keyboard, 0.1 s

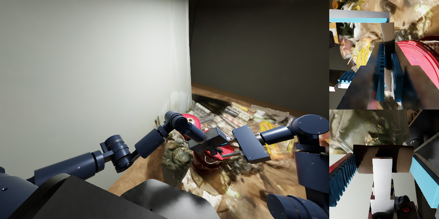R 303 521 267, -76 65 3, -4 0 -100, 53. L 292 525 268, 75 66 -4, -66 75 2, 5. Base. Head 18 42. Camera 695, 0 66 75, 100 -1 0

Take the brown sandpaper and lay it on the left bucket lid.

R> x1 L> x5
